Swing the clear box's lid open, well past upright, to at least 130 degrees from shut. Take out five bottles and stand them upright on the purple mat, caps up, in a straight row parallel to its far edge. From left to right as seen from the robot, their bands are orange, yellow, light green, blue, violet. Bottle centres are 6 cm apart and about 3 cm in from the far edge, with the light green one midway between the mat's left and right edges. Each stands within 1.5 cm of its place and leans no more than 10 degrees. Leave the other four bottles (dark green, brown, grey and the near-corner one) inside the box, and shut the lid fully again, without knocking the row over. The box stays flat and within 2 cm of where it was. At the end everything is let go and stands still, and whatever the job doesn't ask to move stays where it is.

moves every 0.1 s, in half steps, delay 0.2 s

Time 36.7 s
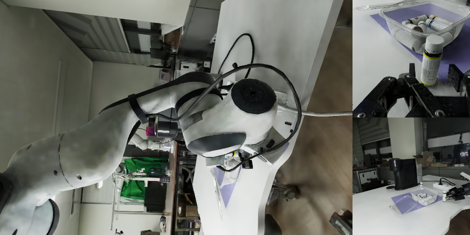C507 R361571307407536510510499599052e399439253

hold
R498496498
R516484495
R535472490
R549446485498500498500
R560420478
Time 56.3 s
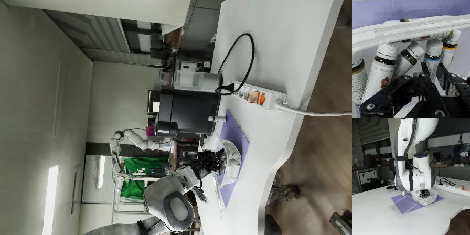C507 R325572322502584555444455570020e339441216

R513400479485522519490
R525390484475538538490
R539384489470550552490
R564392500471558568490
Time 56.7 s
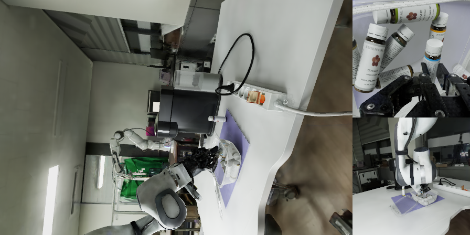C507 R327563324502585553452454575020e341435214

R581400512475564578490
R593418520480560583490
R565436510486538565490
R559438518493534570490
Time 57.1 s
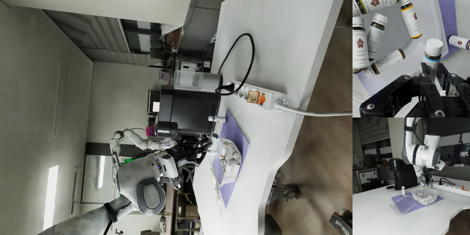C507 R340552328490589545497454589020e355423218

R549448521499536578490
R552458528504540588490
R556474534510540595490
R558486536513538597490
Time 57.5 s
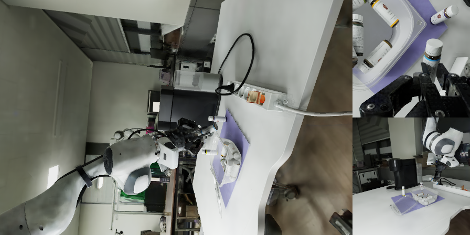C507 R352547331468583546533464587020e373416226

R547514521516532593490
R535542510516528589490
R520566501515522573490
R510582499514516561490
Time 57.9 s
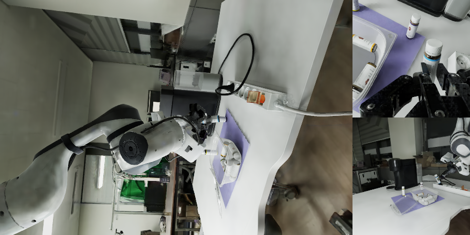C507 R360548337442556559563485576019e384418234

R500580494509510539490
R497570492508506523490
R496550498507504511490
R496532502508502505490
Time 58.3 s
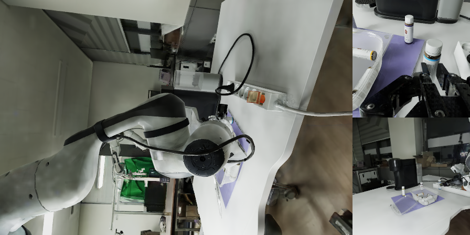C507 R363562334434538564570501572019e388428244

R498512506508502501490
R499498508508502499490
R501492510508504499490
R501488510508504499490
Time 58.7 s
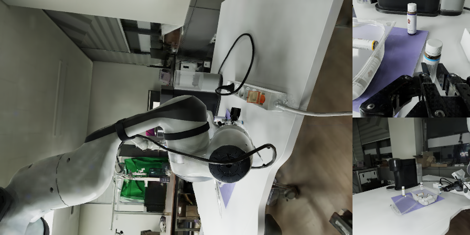C507 R362567333433537564570502572019e387433248

R501490508506502498490
R502490506506502498490
R502492504
R502494502
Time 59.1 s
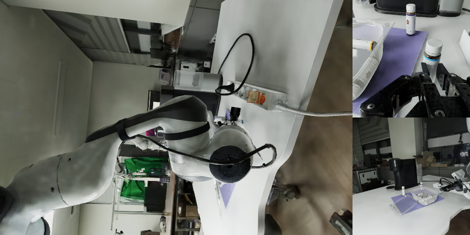C507 R362567334433536565570501571019e387433248

R500496500
R500496498
R500498496
R500498496
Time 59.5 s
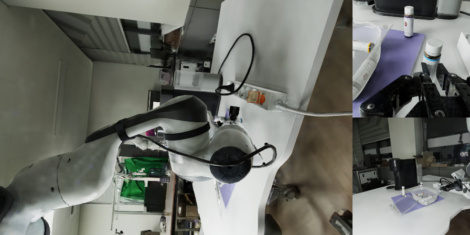C507 R362566334434535566571499571019e387433248

R500498496
R500498496
R500498496
R500498496
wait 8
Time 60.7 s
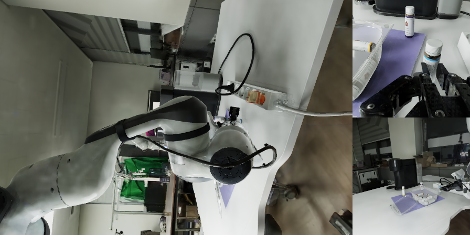C507 R362566334434535566570499571019e387433248

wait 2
R500506500
R502512500
R502518500
R502524500
R502526500
R502528502
R502526502
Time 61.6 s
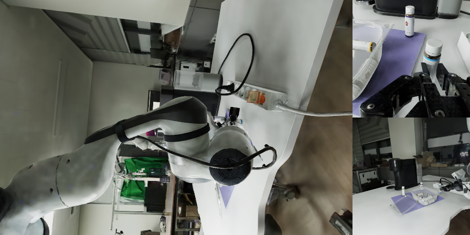C507 R362566333434536566571500571019e387433248

R502522504
R502520506502500502533
R500518506502500502533
R502518506500500500532
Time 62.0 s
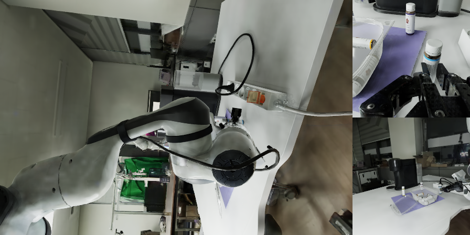C507 R362567333434535566571500571019e387434248

R502518506500500500523
R501514508500500500514
R501508508500500500505
R502504506
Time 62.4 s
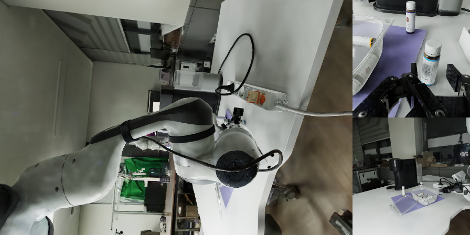C507 R363569333434535566571500571052e387435249

hold
hold
R496498498
R496498496
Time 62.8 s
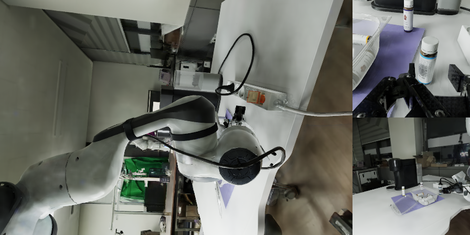C507 R363570334434535566571499571052e387436250

R498498496
hold
R513486485
R524474472
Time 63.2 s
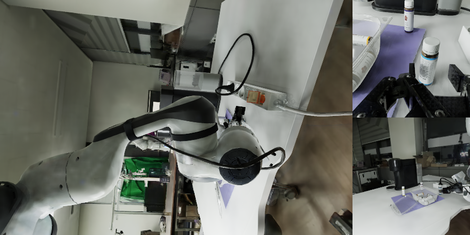C507 R363570334434535566571500571052e388435250

R535448456
R540420445
R531412452485500487495
R519414463470502474495
R501418478453506461500
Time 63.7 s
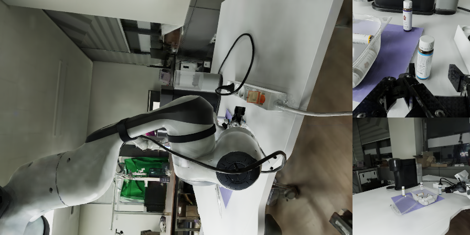C507 R368565330435537566571499570051e389430246

R485416489443508452500
R478440495449508454500
R480468503457508459500
R485516507472508474500
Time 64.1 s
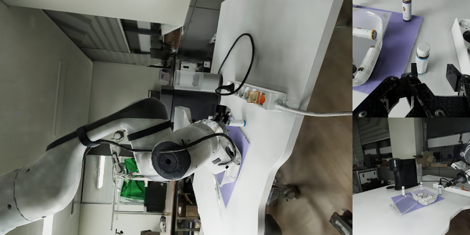C507 R368556329447565555572500570047e387418236

R493554512483508485500
R503556510491506491500
R509546511492506495500
R507526511496506496500
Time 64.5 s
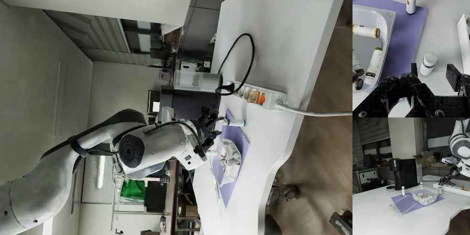C507 R365557329454575548572499569047e383417233

R505508512498506498500
R505500512498508498500
R505498510498508500500
R504498506498506500500
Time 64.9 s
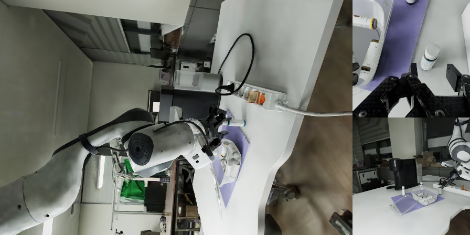C507 R365561329455576547572499569047e381419235

hold
hold
hold
hold
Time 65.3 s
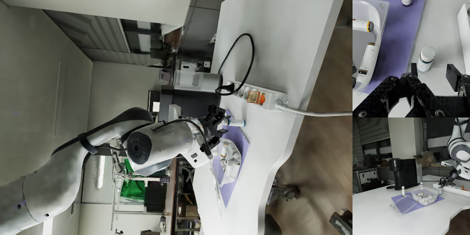C507 R366560330456576548574500567047e381419235

hold
hold
hold
hold
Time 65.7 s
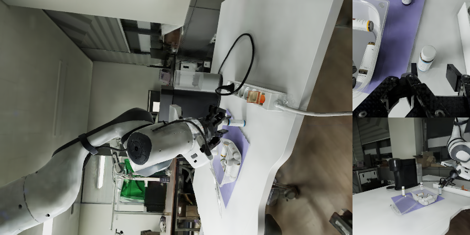C507 R366561330457577547574500567047e381420235

hold
R494504506
R487508511
R481512517
R477516518
R477520518
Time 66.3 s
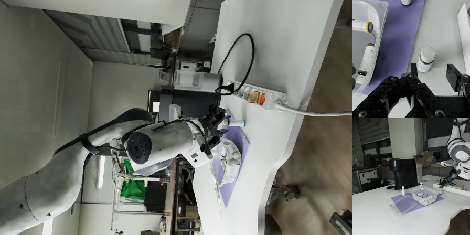C507 R365561331457576548574500567047e380420236

R479524519
R483526517
R483528517
R489522509
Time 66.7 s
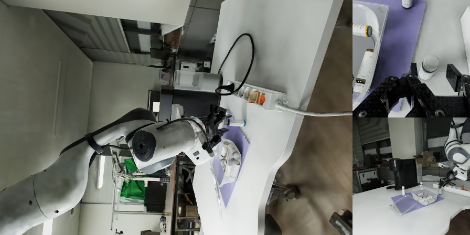C507 R362564334457576548574500567047e378423237

R492514503
R494508500
R496502500
R496500500
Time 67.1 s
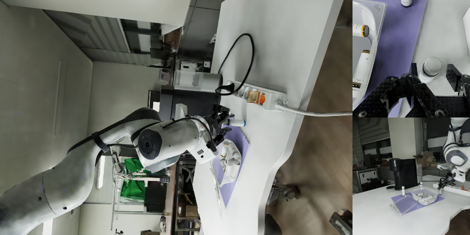C507 R361566335457577548574500567047e377425239

R496500500
R496500498500500500460
R496500498500500500460
R498500500500500500460
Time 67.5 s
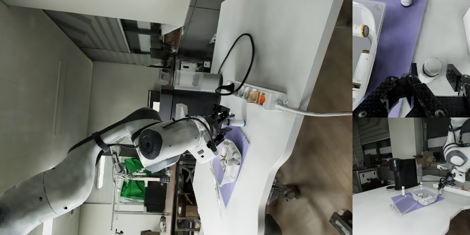C507 R361566335457577548574500567044e377426239

R500498500500500500466
R502498502500500500476
R502498502500500500478
R502498500502500500478
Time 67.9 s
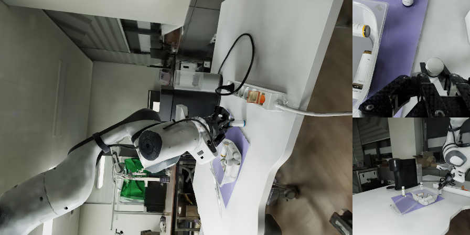C507 R360567335457577547574500567023e377426239

R502498500502500500478
hold
hold
hold
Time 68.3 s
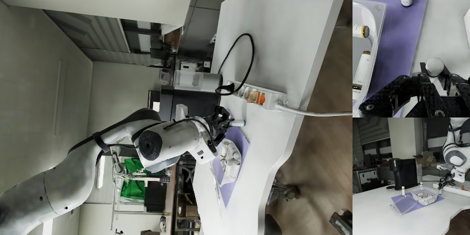C507 R360566335458577548575500566022e377426239

hold
R500484494
R503468490
R503442488
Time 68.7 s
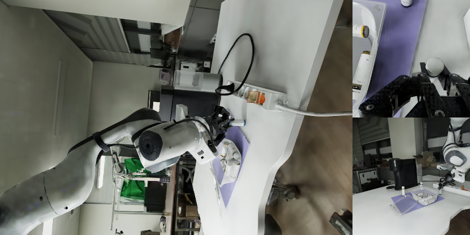C507 R360566335458577548574499567022e377425239

R501420482
R475394488
R450380495
R411390510496502502490
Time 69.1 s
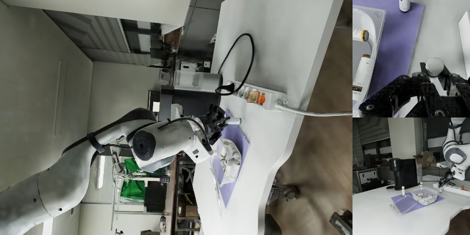C507 R360559336458576549574497567022e378422236

R382408522496504502490
R361438537496506502490
R352464548494506500490
R352488558494506500490
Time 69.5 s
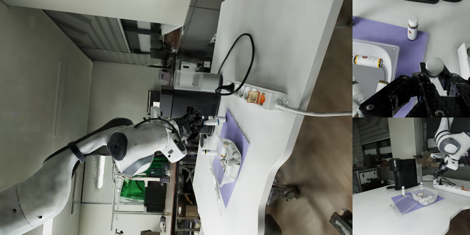C507 R348545339458576550574497567022e378417231

R353506568494508500490
R359538571496510500490
R363562571496512500490
R400588553496512500490
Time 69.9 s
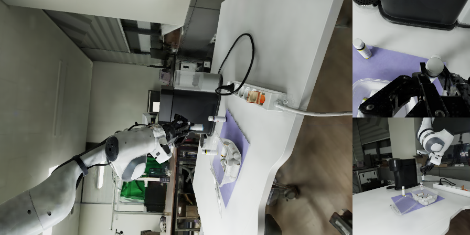C507 R323539347458576549575499566022e370423232

R433606538498510498490
R468600522498508498490
R489586511500506500490
R496562506
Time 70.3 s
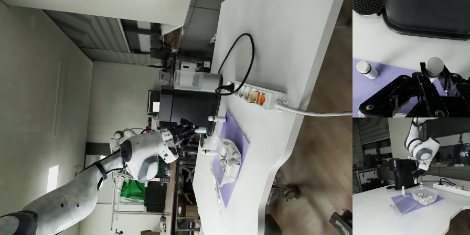C507 R312551351461577549578500563022e362434237

R496544504
R494524506
R492512505
R490506503
